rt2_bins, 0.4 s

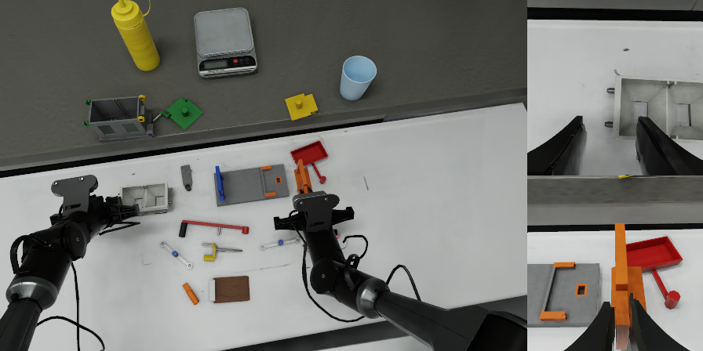R 391 -125 90, 86 0 -51, 0 -100 0, 8. L 427 293 103, 57 0 -82, -1 -100 0, 32. Camera 161 1 794, 38 -5 -92, -14 -99 0

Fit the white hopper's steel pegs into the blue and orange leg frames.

0 128 128 128 128 128 128 255 138 127 111 129 127 128 188
